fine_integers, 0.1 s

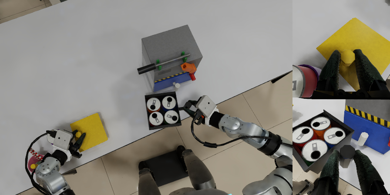R 311 -124 125, 72 47 -51, 55 -83 1, 22. L 352 281 77, 59 -50 -63, -65 -76 0, 20. Camera 175 81 869, 28 -10 -96, -33 -94 0
31130,-12448,12489,-24021,-7251,-13737,2184,35158,28121,7665,24425,-8961,11543,2001

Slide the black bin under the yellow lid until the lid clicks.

32335,-9464,12010,-23508,-7842,-13567,0,35162,28111,7652,24429,-8967,11540,0
